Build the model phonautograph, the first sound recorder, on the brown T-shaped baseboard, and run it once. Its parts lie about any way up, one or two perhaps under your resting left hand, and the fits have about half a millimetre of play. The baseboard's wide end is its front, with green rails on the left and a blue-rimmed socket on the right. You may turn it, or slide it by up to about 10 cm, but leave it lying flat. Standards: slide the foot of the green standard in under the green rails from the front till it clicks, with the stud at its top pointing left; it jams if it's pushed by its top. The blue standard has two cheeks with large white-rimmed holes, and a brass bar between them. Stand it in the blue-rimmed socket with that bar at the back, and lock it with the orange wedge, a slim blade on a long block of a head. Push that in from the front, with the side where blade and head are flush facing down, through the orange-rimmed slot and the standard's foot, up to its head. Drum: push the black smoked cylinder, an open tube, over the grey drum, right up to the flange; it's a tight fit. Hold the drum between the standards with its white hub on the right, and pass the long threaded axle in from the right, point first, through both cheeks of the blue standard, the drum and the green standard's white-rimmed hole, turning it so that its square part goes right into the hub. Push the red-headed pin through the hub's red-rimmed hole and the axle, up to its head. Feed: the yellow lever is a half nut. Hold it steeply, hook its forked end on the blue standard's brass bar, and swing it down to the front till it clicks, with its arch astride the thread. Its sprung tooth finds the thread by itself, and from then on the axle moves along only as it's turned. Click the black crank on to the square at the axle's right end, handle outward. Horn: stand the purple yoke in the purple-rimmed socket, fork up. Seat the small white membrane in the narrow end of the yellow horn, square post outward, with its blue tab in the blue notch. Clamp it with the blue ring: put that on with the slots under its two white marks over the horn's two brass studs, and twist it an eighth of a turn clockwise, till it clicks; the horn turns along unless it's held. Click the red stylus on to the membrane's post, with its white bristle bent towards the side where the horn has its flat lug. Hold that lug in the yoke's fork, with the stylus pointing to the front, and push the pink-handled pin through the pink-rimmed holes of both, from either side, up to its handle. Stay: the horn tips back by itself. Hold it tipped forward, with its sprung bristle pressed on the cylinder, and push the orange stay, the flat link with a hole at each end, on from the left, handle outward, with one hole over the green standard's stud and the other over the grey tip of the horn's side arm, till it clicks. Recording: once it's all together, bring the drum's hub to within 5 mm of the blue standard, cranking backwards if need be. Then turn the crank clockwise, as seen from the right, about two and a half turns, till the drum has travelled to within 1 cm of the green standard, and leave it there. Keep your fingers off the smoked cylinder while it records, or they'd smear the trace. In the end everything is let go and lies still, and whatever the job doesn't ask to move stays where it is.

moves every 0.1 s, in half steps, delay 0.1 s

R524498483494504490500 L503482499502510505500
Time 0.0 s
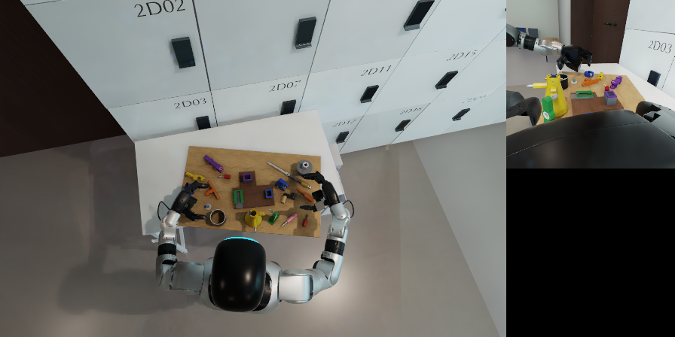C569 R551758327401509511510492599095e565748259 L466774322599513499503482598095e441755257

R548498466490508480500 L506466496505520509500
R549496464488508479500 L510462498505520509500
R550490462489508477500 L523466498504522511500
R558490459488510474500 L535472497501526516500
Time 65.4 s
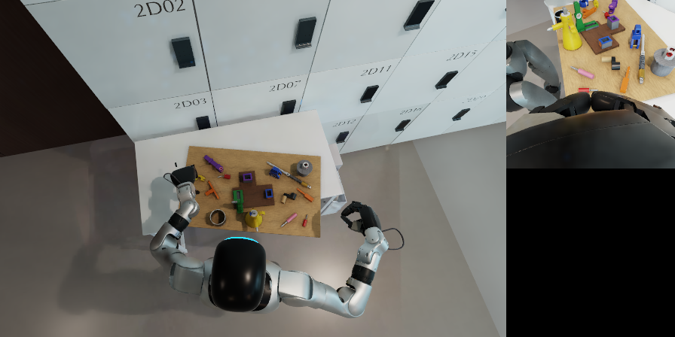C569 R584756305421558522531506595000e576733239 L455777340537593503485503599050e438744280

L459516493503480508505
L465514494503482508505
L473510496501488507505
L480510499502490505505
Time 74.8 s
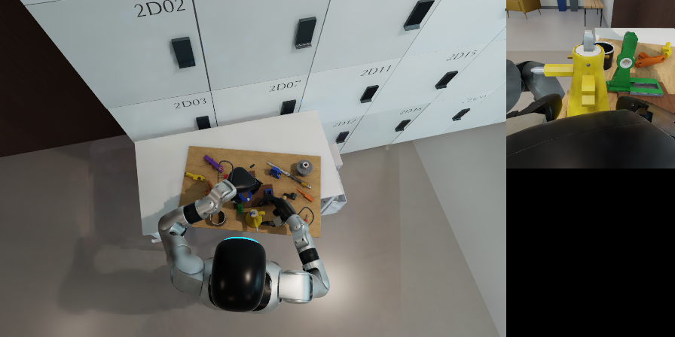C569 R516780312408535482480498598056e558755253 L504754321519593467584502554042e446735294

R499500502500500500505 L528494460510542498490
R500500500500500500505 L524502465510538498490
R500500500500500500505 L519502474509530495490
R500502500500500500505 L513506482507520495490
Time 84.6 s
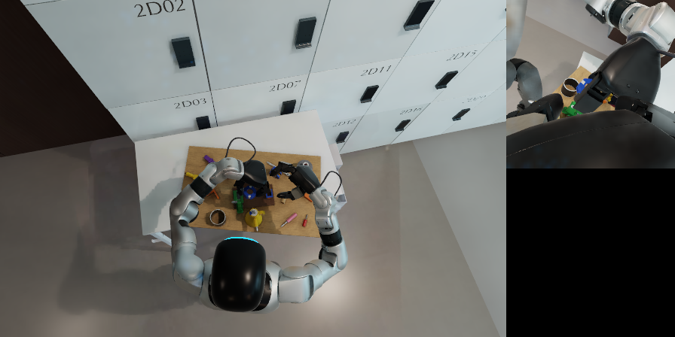C569 R525724323413547485463458583054e569738270 L506744321486587453599512493042e457721303

R493442483520488490500
R486434478527484486500
R489442481523486489500
R488448479524486487500
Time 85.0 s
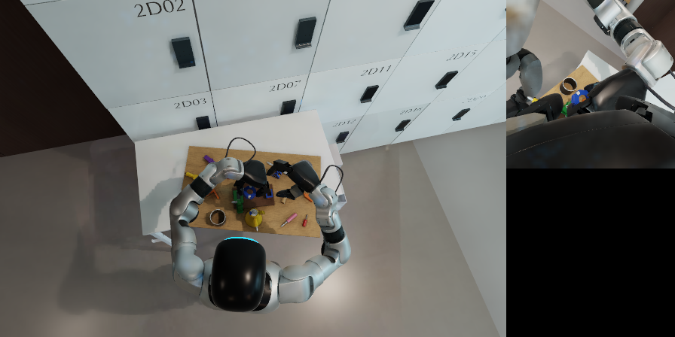C569 R522714320418555484452450572054e570733274 L506744321486587453599512493042e457721303

R484446474526484484500
R477440469533480478500
R474450467532478476500
R486470480519486485500
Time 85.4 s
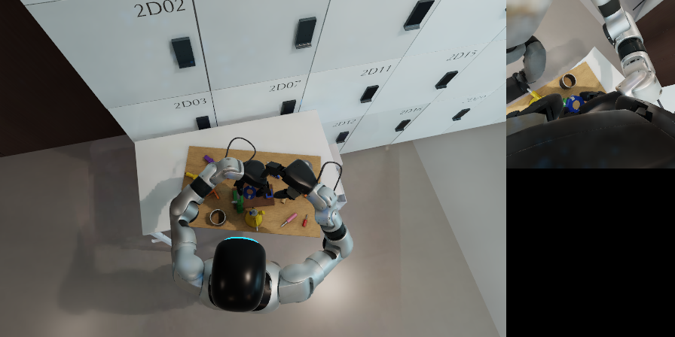C569 R518705315426566486439445557054e570727278 L506744321486587453599512493042e457721303

R486478482520488483500
R486480482520488481500
R487480485520490483500
R492486489518492482500
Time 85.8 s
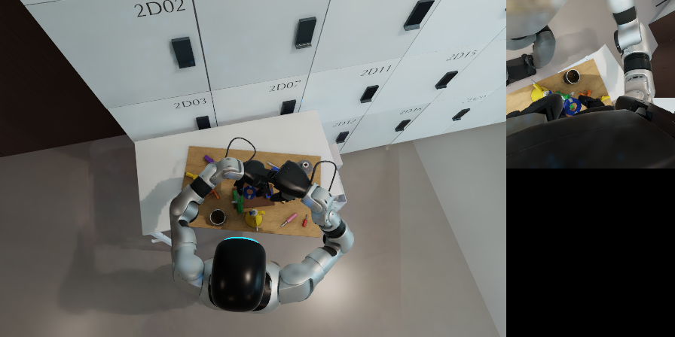C569 R514701311436576488428446543054e570722281 L506744321486587453599512493042e457721303

R491490491517494484500
R491490491518494482500
R495492496512496488500
R496494498512496488500
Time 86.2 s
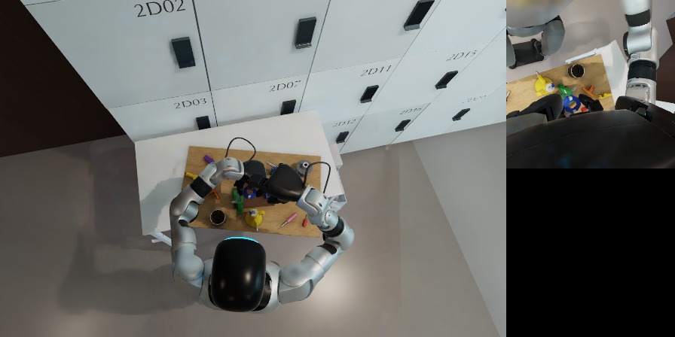C569 R512701308445583491420450533054e569719282 L506744321486587453599512493042e457721303

R495494497512496488500
R493494496514496485500
R491496496514494485500
R496496500511496492500
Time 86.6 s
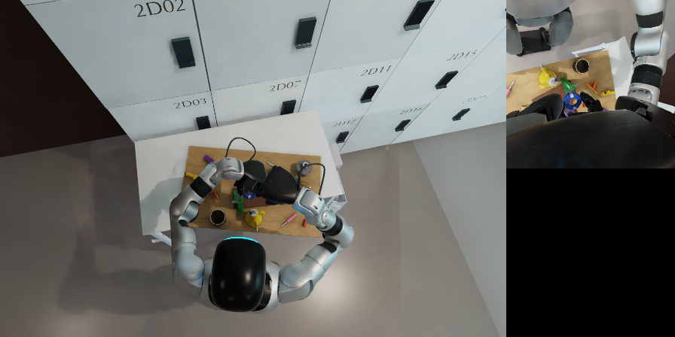C569 R510701307452588495415455526054e568717284 L506744321486587453599512493042e457721303

R501494503506500496500
R505492504
R504492506
R505490507
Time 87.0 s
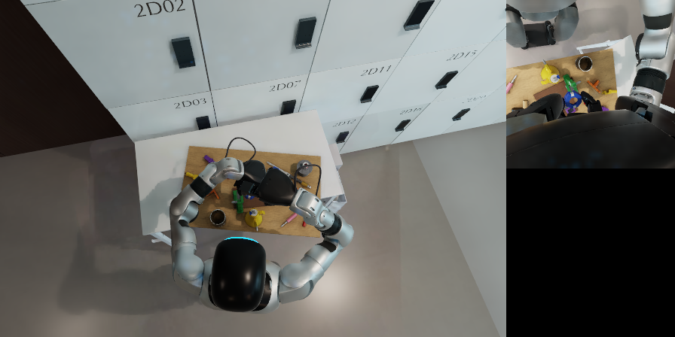C569 R509701306456590497412457522054e568716284 L506744321486587453599512493042e457721303

R505490507
R506492505
R505494504
R502496501
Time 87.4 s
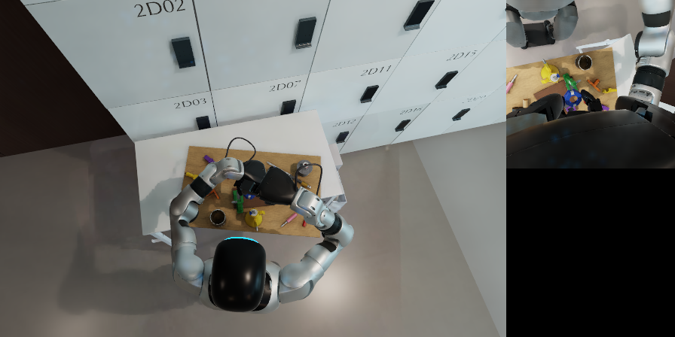C569 R509701307455589498413457523054e568716284 L506744321486587453599512493042e457721303

hold
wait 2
R491504496508494488500
R481510489518488477500
R475522488523484467500
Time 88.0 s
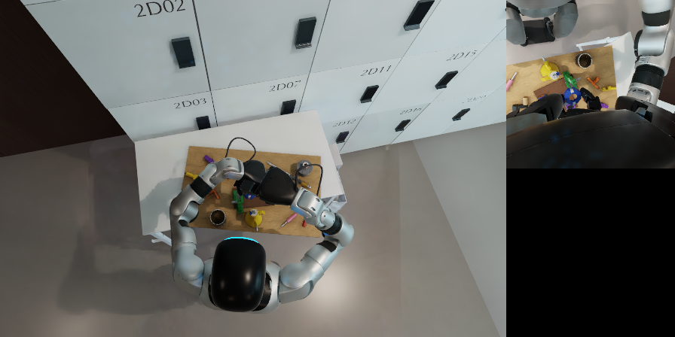C569 R509700306458591501411459521054e567715285 L506744321486587453599512493042e457721303

R474530489522482464500
R477536493523482462500
R478538494523482462500
R480540495523480462500
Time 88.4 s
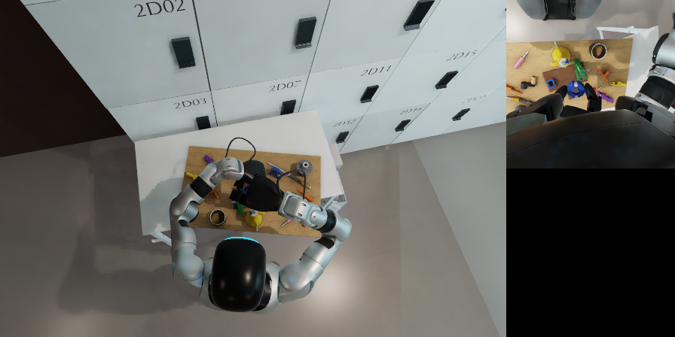C569 R505704304477597512403476506054e565711287 L506744321486587453599512493042e457721303

R482542496521480461500
R483544498520482463500
R485544499520482463500
R487546500521480461500
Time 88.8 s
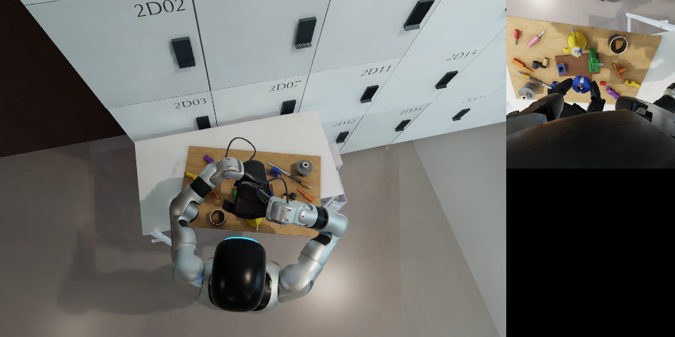C569 R502710304496597524400498493054e561709290 L506744321486587453599512493042e457721303

R487546498523480462500
R489546499523480462500
R491546500522480464500
R494546504520480463500
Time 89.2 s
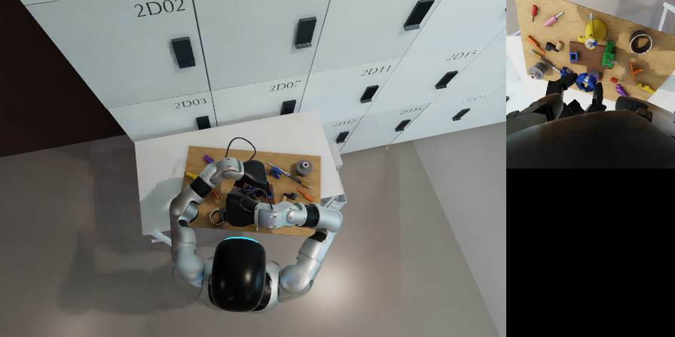C569 R500717304513592538404521483054e558708292 L506744321486587453599512493042e457721303

R494546504520480463500
R495544502522478464500
R496542503522478464500
R498542504522476464500
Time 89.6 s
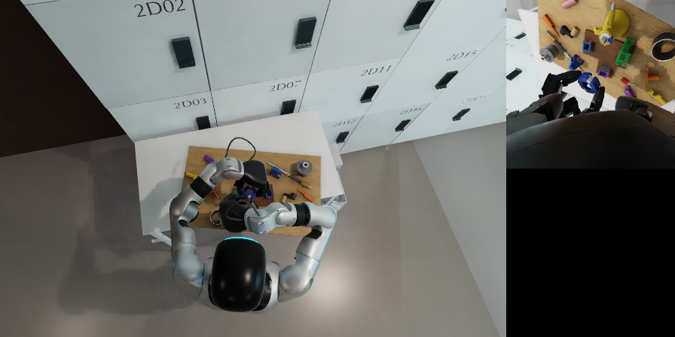C569 R499725304526581552413544476054e554708294 L506744321486587453599512493042e457721303

R498542504522476464500
R498540504522476464500
R498540504522476464500
R502538505522476464500
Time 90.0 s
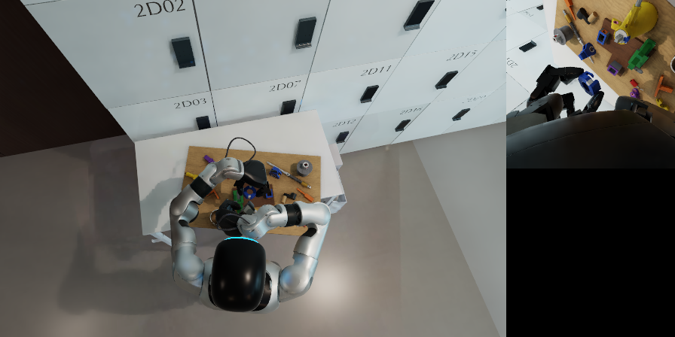C569 R498731305534567566428564472054e550708296 L506744321486587453599512493042e457721303

R502538505521476466500
R504534506521474466500
R504534506521474466500
R505532509522474464500
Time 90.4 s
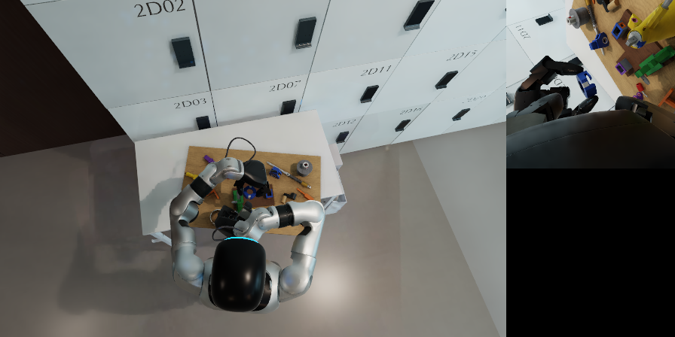C569 R499737306534551579447580472054e546709297 L506744321486587453599512493042e457721303

R504530511522476464500
R506526514520476463500
R508524515518478467500
R507518512512484475500
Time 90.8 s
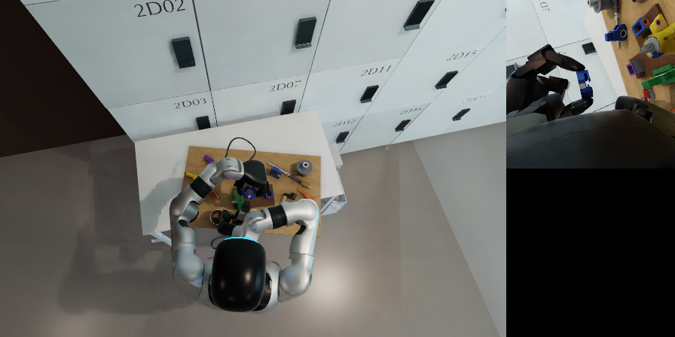C569 R500742308531533589469592477054e543709298 L506744321486587453599512493042e457721303

R506512510506492483500
R508506511503496488500
R508504511503496488500
R508502511503496488500
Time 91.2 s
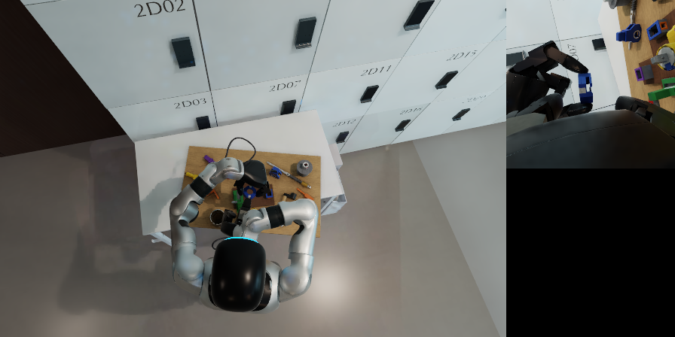C569 R501743311529525592479596481054e542709298 L506744321486587453599512493042e457721303

R508502511503498488500
R506504510500500491500
R505504504
hold
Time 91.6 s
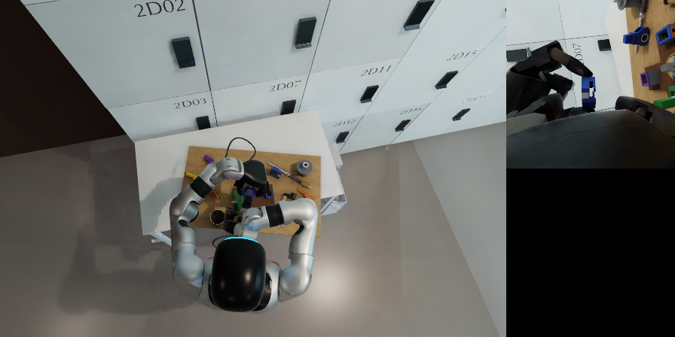C569 R502743313530521593485597483054e541708298 L506744321486587453599512493042e457721303

hold
hold
R496498480
R492494463
R508506466488508505500
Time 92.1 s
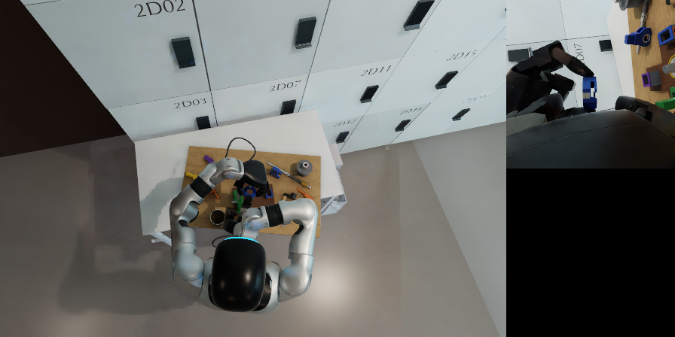C569 R502743312530520593485598484054e542708298 L506744321486587453599512493042e457721303

R528520480478514509500
R537528487470520516500
R528530480465516521500
R521530475464516524500
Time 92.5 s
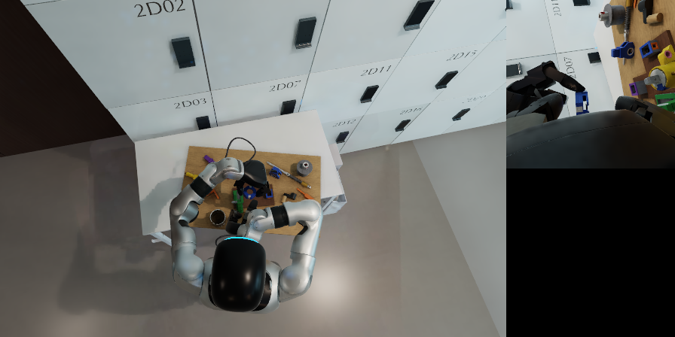C569 R507746309537532587478594475054e546710297 L506744321486587453599512493042e457721303

R517526475465516525500
R513524473465518525500
R510522471466518528500
R510522471466520528500
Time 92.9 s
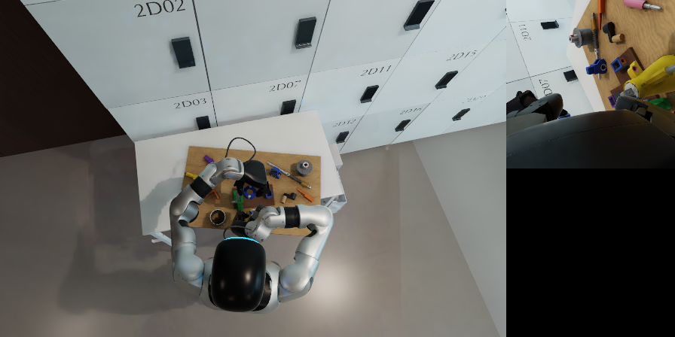C569 R511751305541554574461583461054e554715294 L506744321486587453599512493042e457721303

R508518470468520529500
R507516472469522527500
R507514472471522528500
R504514473471524528500
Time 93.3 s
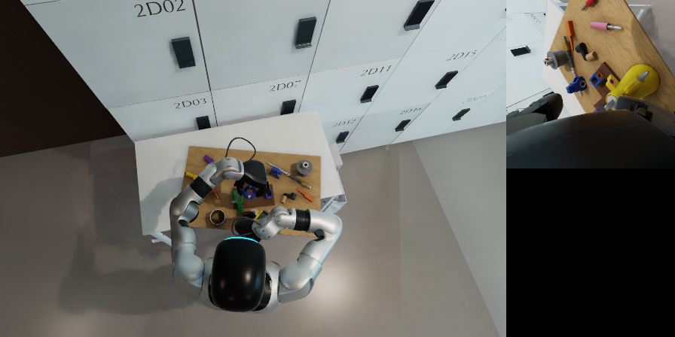C569 R514754302541572556443568454054e561719289 L506744321486587453599512493042e457721303

R504512473471524528500
R503510475471524528500
R504508478472526526500
R503506479473526527500
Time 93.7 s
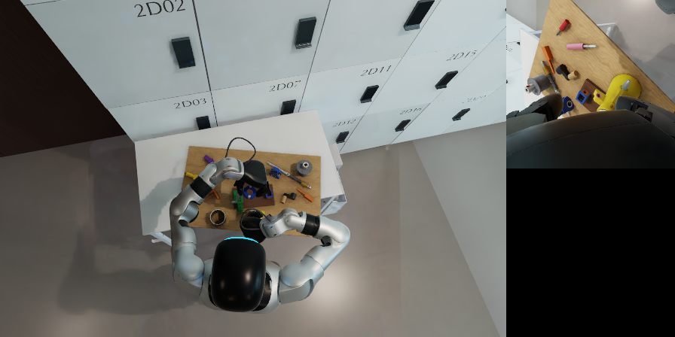C569 R516757298536585537427551455054e567722284 L506744321486587453599512493042e457721303

R502504479473528527500
R503502481473528527500
R502502483473530527500
R504502487474530525500
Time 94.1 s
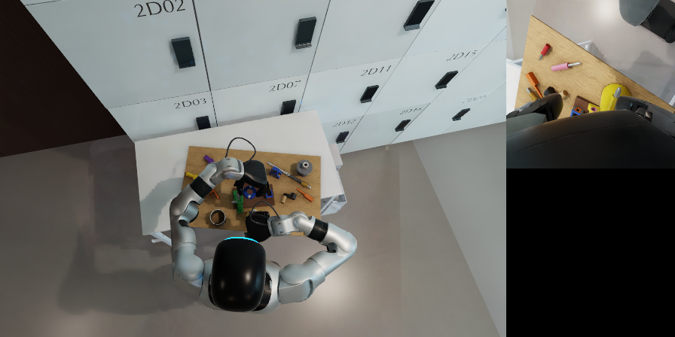C569 R517759296529594518413534463054e571724277 L506744321486587453599512493042e457721303

R503502490474532525500
R504500493476532526505
R504500495476534526505
R505498498477536524506
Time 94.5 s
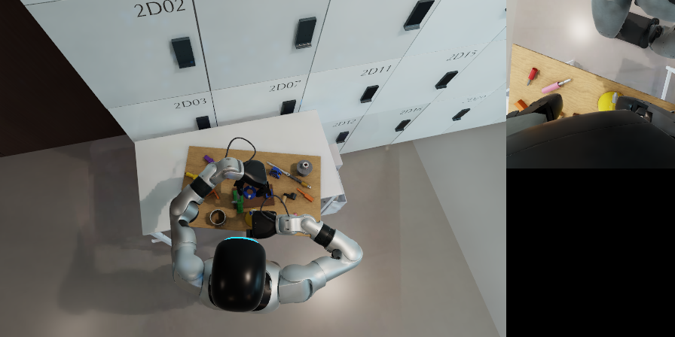C569 R519760295518598500404517478054e575725271 L506744321486587453599512493042e457721303

R504498500477536524506
R501496498483522516505
R497496496491510509505
R495496496496502505505
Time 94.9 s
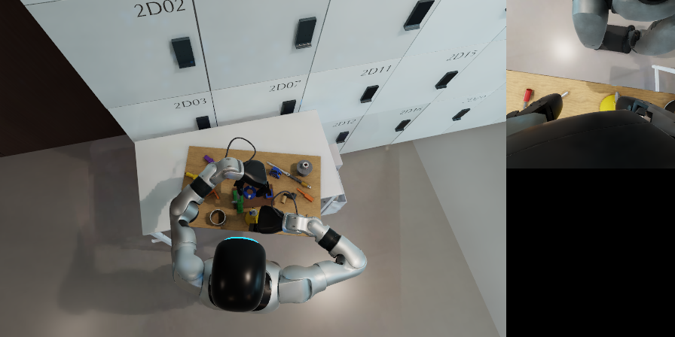C569 R521760295507599488400506494055e577725267 L506744321486587453599512493042e457721303

R495496496497500505505
R495496493497500505505
R496498494497500505505
R496498494496500503505
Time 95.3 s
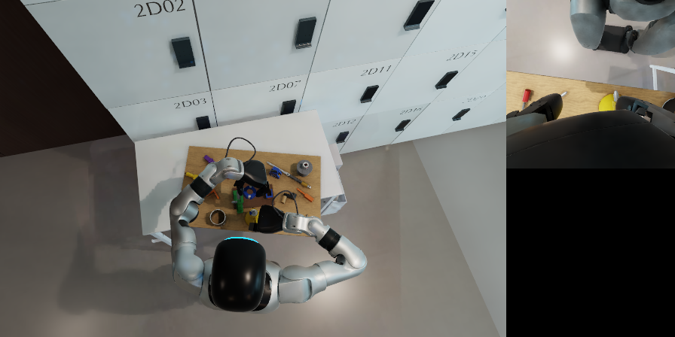C569 R521760295505599487400505495055e577725267 L506744321486587453599512493042e457721303

R497498496497500501505
R499500497500500500505
R500500500500500500505
R500500500500500500505
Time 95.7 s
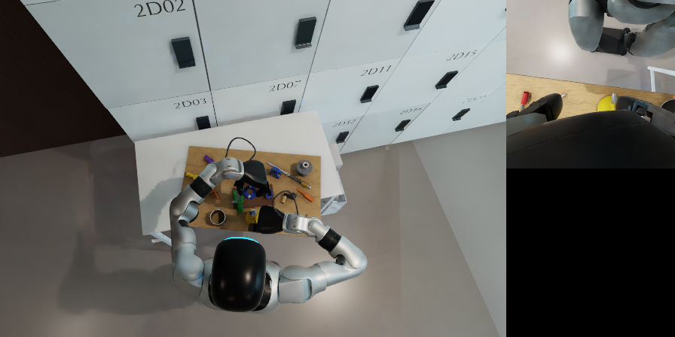C569 R520760294504599486400504495055e577725267 L506744321486587453599512493042e457721303

R501500503501500498505
R499500502500500500505
R505502504493512505506 L500498500499502497490
R510504507487524514506
R513504509482534518506
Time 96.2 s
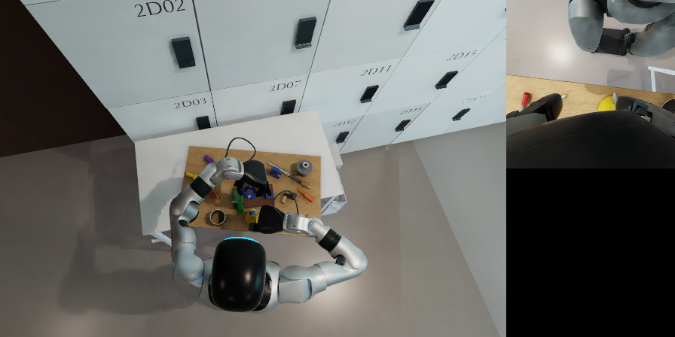C569 R521760295503599484400503498055e577725266 L505744321486587453599512493042e457721303

R514502512481538520506
R514502516481538520506
R515504519481538520505
R517504520482540518505
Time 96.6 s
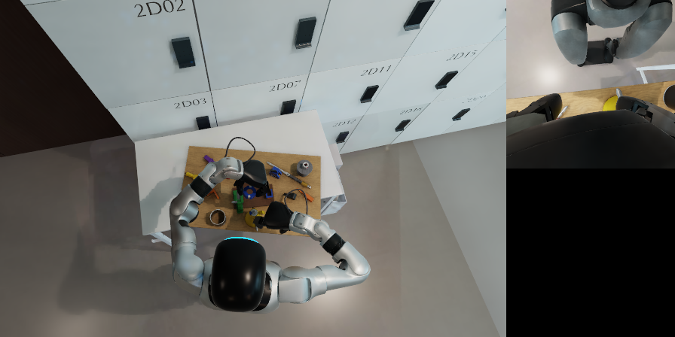C569 R523761296487595473402493520056e578725262 L505744321486587453599512492042e457721303

R519506520482540518505
R519506520482540518505
R520508523482540518505
R522510524481540515505
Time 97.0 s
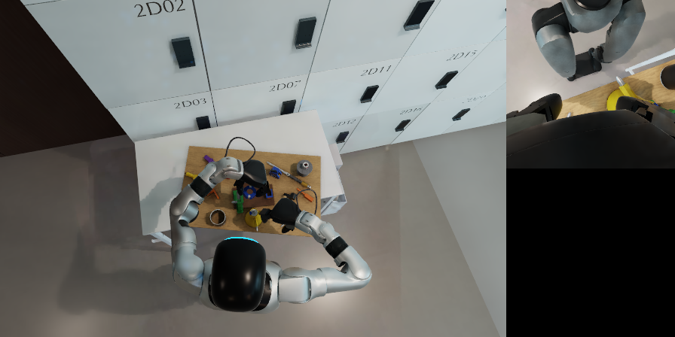C569 R526763299471590467411487544056e579725259 L506744321486587452599511492042e457721303

R522512524481540515505
R521514521482538518505
R521516521482538518505
R519518520482538518505 L505518489505490498490
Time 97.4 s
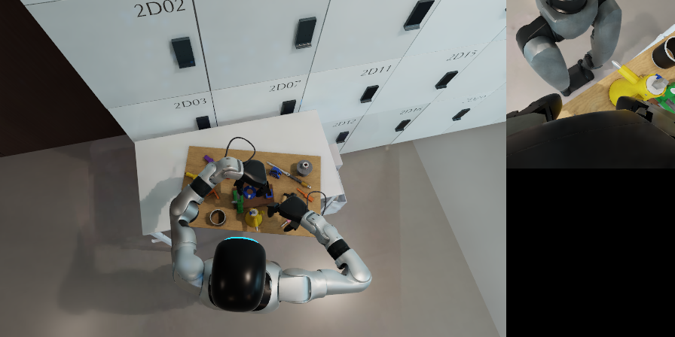C569 R530766303455582466425486565056e579726257 L506744321486587452599511492042e456722303

R519520520482538518505 L509534478512482499490
R515522519481538520505 L512550466519476498490
R513524520481538520505 L516552463521472497490
R506526519479538521505 L516554463523470494490
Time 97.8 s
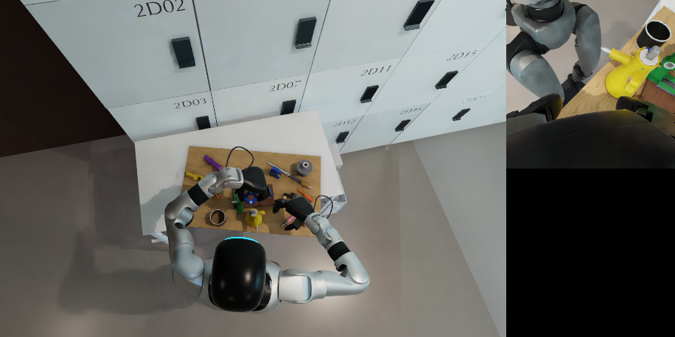C569 R533770305439573468443487581056e578729255 L507750316493589456600509503042e452727300

R505530518479536521505 L517552466523470494490
R497532514478534523505 L512542475521476494490
R488536512477532524505 L511530483518482495490
R475534510479526525505 L506518492512490499490
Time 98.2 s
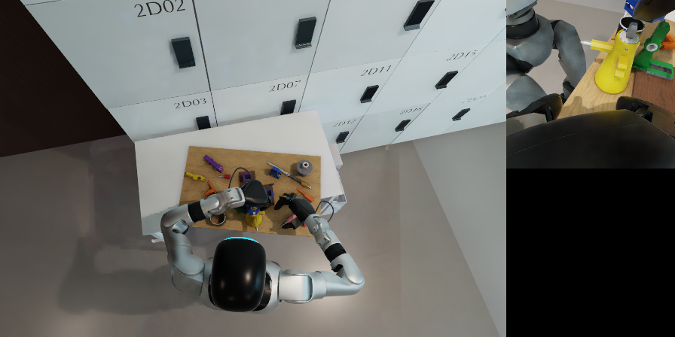C569 R533775308424560475463492592056e576735255 L510758310502594465598505519042e448734295

R469532509481522522505 L502510496507494499490
R463526508484516519505 L499506497
R459520507488514516505 L499504497
R459512507493508514505 L498504499
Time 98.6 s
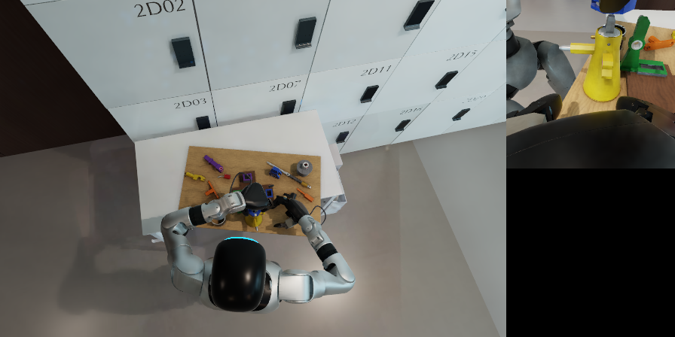C569 R527780310414546479476498597056e572741256 L510759309504595468597503522042e448736294

R462506504496504513505 L498506499
R469504505497502510505 L498506499
R478502500497502505505
R480500499498500504505
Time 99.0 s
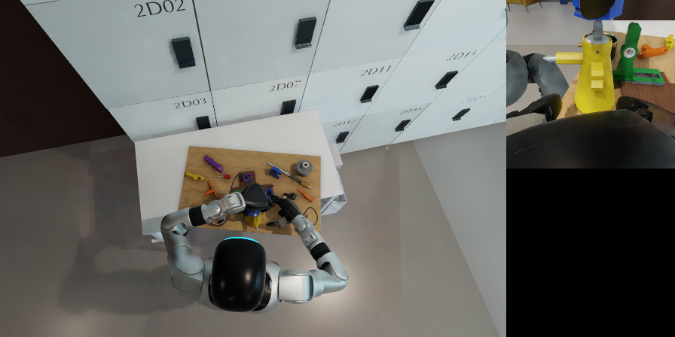C569 R521781312410539482480499598056e569745258 L510760309504595469597503523042e447736294

R480498499500498504505
R476496499502498505505
R478496500502498505505
R478496500500498504505
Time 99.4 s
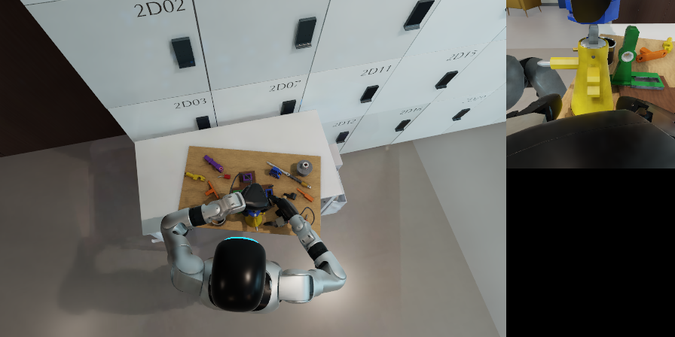C569 R518781312409537482480499598056e568746258 L510760309504595469597503523042e447736294

R478496500500498504505
R485498499501498503505
R490498497501498503505
R493498496502498501505
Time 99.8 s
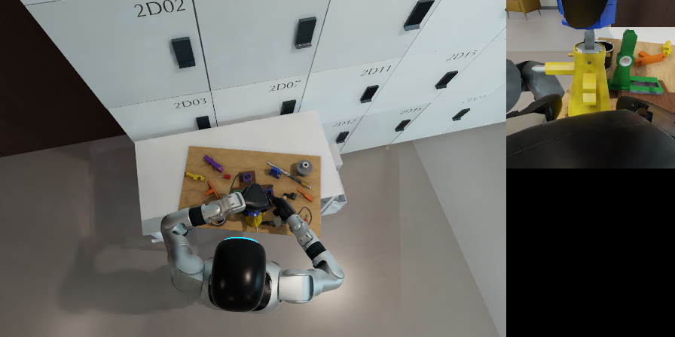C569 R516781313408535482481499598056e567747259 L510760309504595469597503523042e447736294

R493498496502498501505
R493498496502498501505
R491498496502496501505
R493498496500498500505
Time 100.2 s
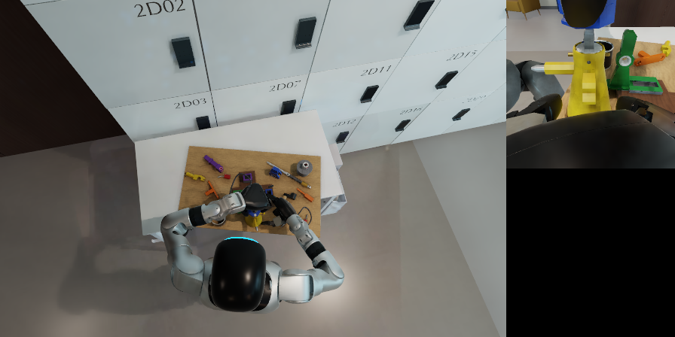C569 R516781313408535482481499598056e567747259 L510760309504595469597503523042e447736294

R495498497500498500505
R498498499500500500505
R500500500500500500505
R500500500500500500505
